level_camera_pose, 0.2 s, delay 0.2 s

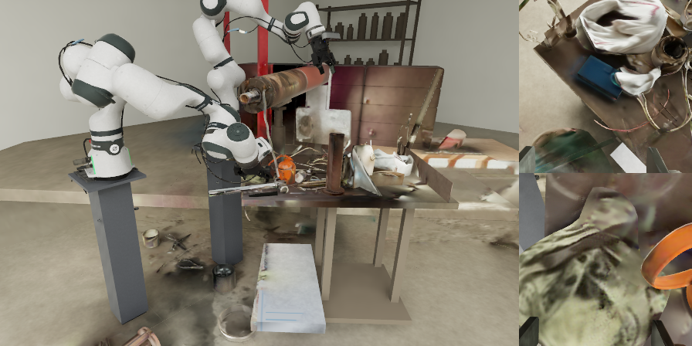R -10 495 1267, 16 71 68, 97 1 -24, 89. L 333 119 1702, 31 88 -35, -73 -1 -68, 89. Camera 505, 0 35 94, 100 0 0
R497624567516571568597501476089 L583530675531588465427499432089

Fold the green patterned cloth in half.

R498624567516571568597500477089
